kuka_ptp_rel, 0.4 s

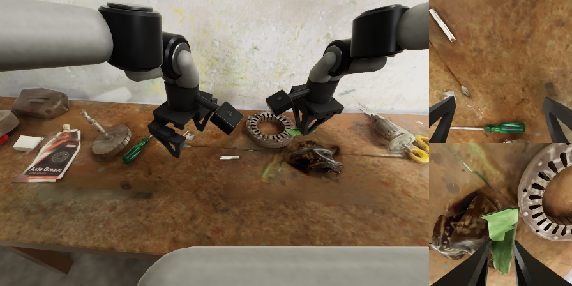R joints -102 48 -98 -102 22 22 -62, 451 -158 88, 0 0 -100, 97 26 0, 24. L joints -86 64 -77 -131 1 28 -77, 381 115 120, -1 1 -100, -87 49 2, 89. Torso joints 480. Base. Camera 64 58 434, 70 0 -72, 0 -100 0

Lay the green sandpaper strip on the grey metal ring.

R: PTP_REL {A1 5.26, A2 -7.55, A3 4.80, A4 6.24, A5 -0.91, A6 2.74, A7 -0.37}
R: GRIP(0.0)
L: PTP_REL {A1 -2.43, A2 -0.55, A3 -1.98, A4 0.85, A5 1.53, A6 -0.87, A7 1.24}
L: GRIP(89.7)
